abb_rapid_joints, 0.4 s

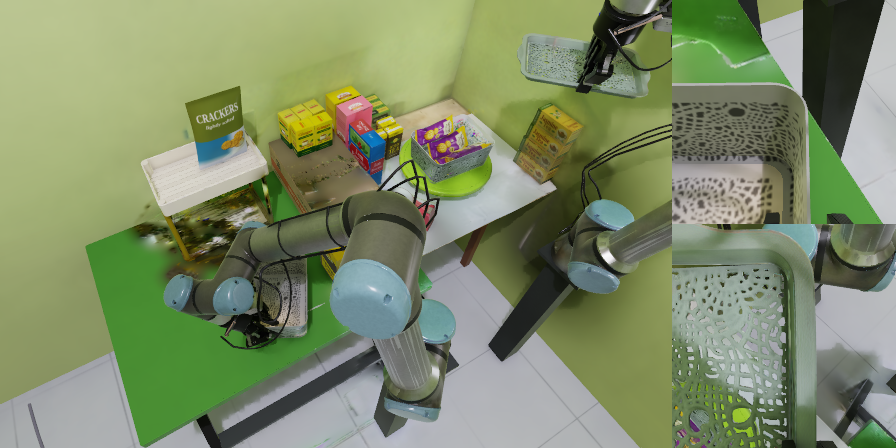R joints 123 -107 55 -40 -97 -10, 138 -97 623, 8 -9 -99, -68 72 -13, 13. L joints 133 -74 112 -97 -104 -16, 233 610 64, -20 -52 -83, -90 44 -6, 27. Camera -256 701 1144, 52 -30 -80, -50 -87 0
T_ROB_R: MoveAbsJ [122.9,-106.6,55.0,-39.7,-97.2,-10.3], vmax, fine, tool0;
T_ROB_R: g_MoveTo 13.0;
T_ROB_L: MoveAbsJ [132.8,-73.6,112.1,-97.5,-104.4,-16.4], vmax, fine, tool0;
T_ROB_L: g_MoveTo 27.4;

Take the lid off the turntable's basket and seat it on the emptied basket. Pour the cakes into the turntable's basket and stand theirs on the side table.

T_ROB_R: g_MoveTo 0.0;
T_ROB_L: MoveAbsJ [133.6,-73.8,109.0,-94.1,-104.4,-15.4], vmax, fine, tool0;
T_ROB_L: g_MoveTo 32.4;
